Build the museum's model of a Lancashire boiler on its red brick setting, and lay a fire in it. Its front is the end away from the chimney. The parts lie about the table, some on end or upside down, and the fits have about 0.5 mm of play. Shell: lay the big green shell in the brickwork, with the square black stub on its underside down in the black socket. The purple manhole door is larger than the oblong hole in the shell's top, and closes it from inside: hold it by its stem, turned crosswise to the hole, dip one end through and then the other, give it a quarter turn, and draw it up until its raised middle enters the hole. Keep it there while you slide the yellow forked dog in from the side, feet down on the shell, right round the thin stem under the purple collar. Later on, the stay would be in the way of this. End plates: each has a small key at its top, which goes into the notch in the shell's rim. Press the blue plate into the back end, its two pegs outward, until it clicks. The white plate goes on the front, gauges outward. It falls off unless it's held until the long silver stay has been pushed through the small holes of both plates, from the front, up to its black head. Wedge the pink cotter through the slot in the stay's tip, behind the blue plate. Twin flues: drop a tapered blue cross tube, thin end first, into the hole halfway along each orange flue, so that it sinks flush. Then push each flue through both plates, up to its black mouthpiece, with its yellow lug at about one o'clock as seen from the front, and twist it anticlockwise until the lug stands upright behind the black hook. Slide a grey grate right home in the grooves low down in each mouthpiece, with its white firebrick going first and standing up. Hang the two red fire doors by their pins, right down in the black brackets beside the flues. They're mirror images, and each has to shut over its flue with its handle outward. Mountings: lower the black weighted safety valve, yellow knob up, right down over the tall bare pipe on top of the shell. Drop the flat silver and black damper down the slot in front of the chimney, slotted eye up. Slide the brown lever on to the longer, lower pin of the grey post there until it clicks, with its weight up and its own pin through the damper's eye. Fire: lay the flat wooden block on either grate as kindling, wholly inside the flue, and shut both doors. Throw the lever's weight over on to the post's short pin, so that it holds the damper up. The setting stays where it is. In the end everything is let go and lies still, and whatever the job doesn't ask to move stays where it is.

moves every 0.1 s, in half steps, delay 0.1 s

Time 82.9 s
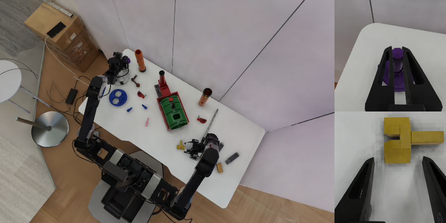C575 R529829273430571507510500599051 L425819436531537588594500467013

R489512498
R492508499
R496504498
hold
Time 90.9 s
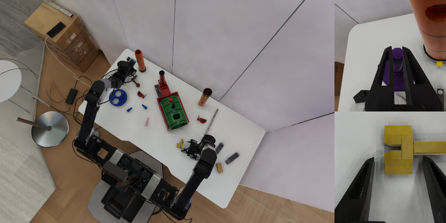C575 R526831275432571518525499597045 L439807417524551583580538454013

R500500500498500501463
R501500502500500500474
R501500502500500500474
R500500500500500500474
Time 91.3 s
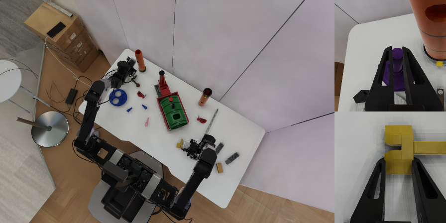C575 R526831275432571518525500597027 L439807417524551583580538454013

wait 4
R505478506500504497490 L503480488500494503490
R509454513501508494490 L507460475500490503490
R521418529499518486490 L514424452501486504490
R531396542497528480490 L521404435502482506490
R533382548503536478490 L536394424506484508490
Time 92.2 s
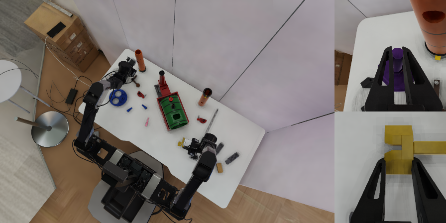C575 R529822277437575521535503593027 L439799411514553584583541461013

R530380545503540478490 L548394420510488507490
R528378539506542481490 L572406422515494504490
R526376535510544483490 L589418429520500500490
R523376528514546485490 L606436434520506497490
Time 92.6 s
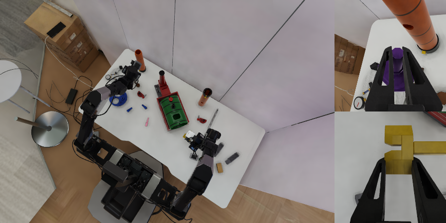C575 R535800285457582537562497578027 L448781397503546589584547472013

R519374523516546488490 L611452435520508497490
R516372515520546493490 L611456431521508495490
R516370511522544496490 L610458426521508492490
R513368501524544499490 L605458420519508489490
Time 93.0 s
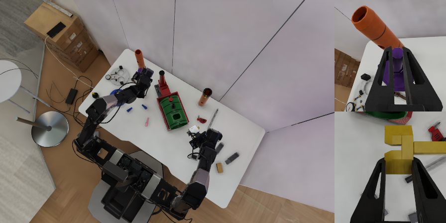C575 R539777289477580555585489552027 L468770384507533594584549476013

R509368496526544501490 L601456415518508487490
R505374486526540505490 L596456407518508487490
R500378483528538507490 L591458401517508485490
R501410484521528505490 L583462394514508485490
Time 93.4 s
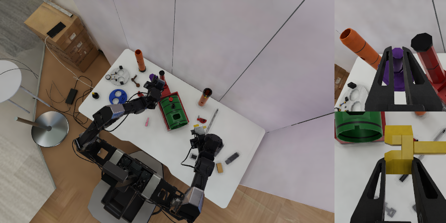C575 R541753287494570571597487521027 L486761368513520597587545479013

R498436487517516503490 L578464390514508485490
R501472494507508502490 L572466385513508483490
R502492499 L565470380510508483490
L560480376508510484490
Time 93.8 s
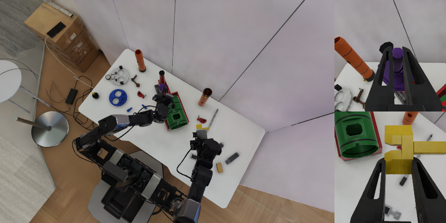C575 R541742285501563578599488509027 L499754348519509598590538479013

L556488374508510484490
L554528388507512490490
L555564400506514495490
L543600434505514504490
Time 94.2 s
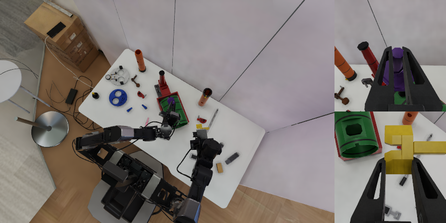C575 R541742285501563578599488509027 L510753325526501596592529474013

L533622461504514509490
L519612481506512511490
L510596493504508509490
L503566498502504506490
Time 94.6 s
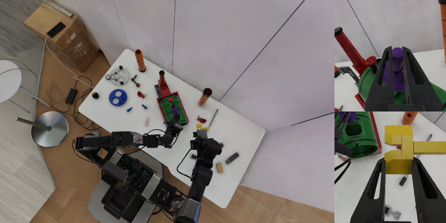C575 R542742285501563578599488509027 L516772318535499594588534468013

L502542499
L499518498
L499508498
L500504500
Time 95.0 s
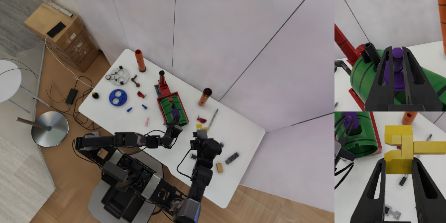C575 R542742285501563578599488509027 L516779318536499593587536467013

hold
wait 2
L500508497
L502512493
L502512493497500500490
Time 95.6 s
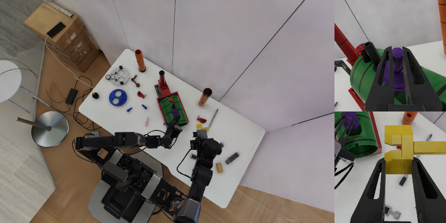C575 R542742285501563578599488509027 L516780318536499593587536467013

L502512493
L501510492
L501508492
L504510489
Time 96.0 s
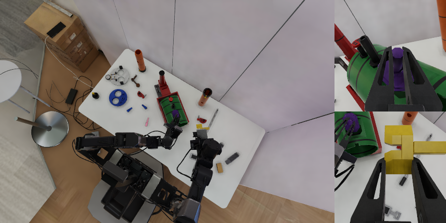C575 R542742285501563578599488509027 L516783317536501593587537466013

L505508486
L503506488
L503506488
L503506488
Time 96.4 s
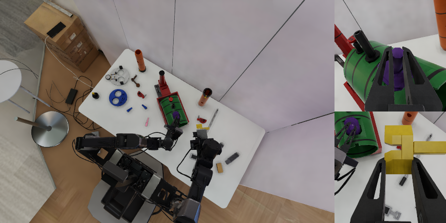C575 R542742285501563578599488509027 L517784315536501593587537466013

L503504488
L505506486
L505506486
L504506489
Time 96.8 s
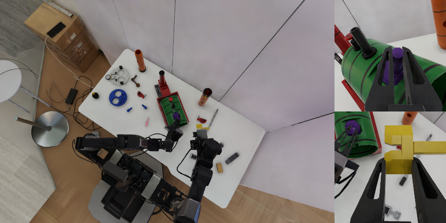C575 R542742285501563578599488509027 L517786313536501593587537466013

L502498496492500496490
L500490503487500492490
L498482507485498493490
L498480504491500494490
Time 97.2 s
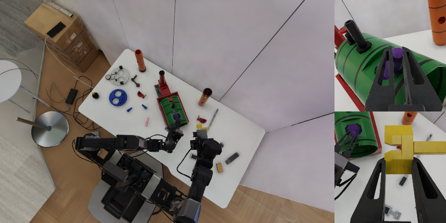C575 R542742285501563578599488509027 L518787312536505593588532464013

L499480506488500494490
L499486508480500490490
L495488514477500492490
L495486514478500491490
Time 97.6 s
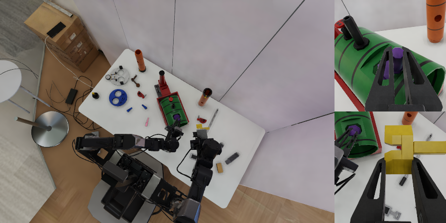C575 R542742285501563578599488509027 L518786312537514592589524460013

L495488516478498491490
L495490516477498489490
L495490516481500491490
L494488519485500493490
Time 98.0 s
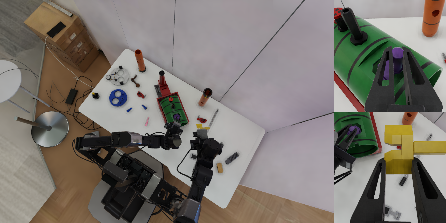C575 R542742285501563578599488509027 L517786315538526588590512457013

L495490514491498494490
L495490514491498494490
L497492512488500494490
L497490512491500494490
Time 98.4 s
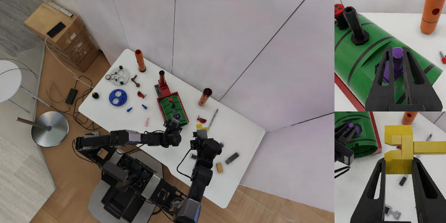C575 R542742285501563578599488509027 L516786317539533586590506456013

L495488516491498494490
L493492515487498492490
L495492514491498494490
L499490508498514497490
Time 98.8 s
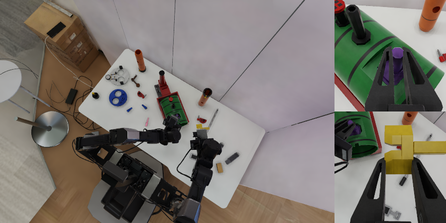C575 R542742285501563578599488509027 L515786319540538583590501456013

L501492502500530500490
L492494503502534499490
L490494507502532499490
L490496507500534500490
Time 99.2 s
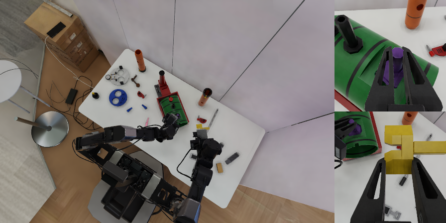C575 R542742285501563578599488509027 L517785318557538573579500439013

L494496505500534500490
L493494508502532499490
L494494505502534499490
L493496508502534499490
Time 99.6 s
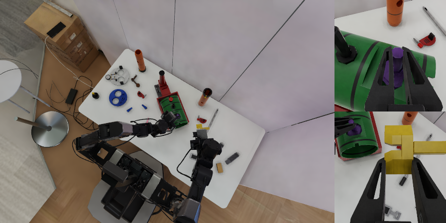C575 R542742285501563578599488509027 L517786318574538556560501420013

L493494508502532499490
L494494509500532500490
L495494506500534500490
L494496509500532500490
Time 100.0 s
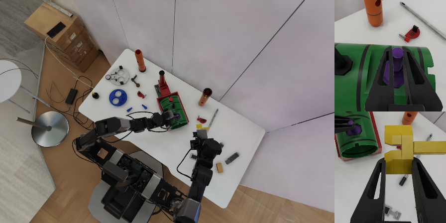C575 R542742285501563578599488509027 L517786317586539535537501407013

L496500508500532500490
L496504508500532500490
L497506510500534500490
L498504511501534502490
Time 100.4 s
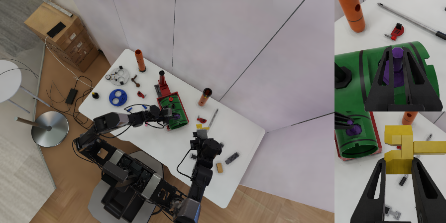C575 R542742285501563578599488509027 L516786317592538511512501401013

L500502510501532502490
L500498510500532500490
L500498507500534500490
L500500510498532501490
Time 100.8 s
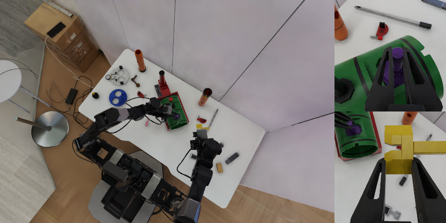C575 R542742285501563578599488509027 L516786316591539488486502401013

L502500509498532501490
L503500508500534500490
L503500508500534500490
L503502508500518500490
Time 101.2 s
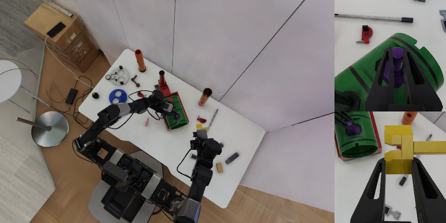C575 R542742285501563578599488509027 L516787316585540465461501408013

L504500509
hold
L501496502
hold
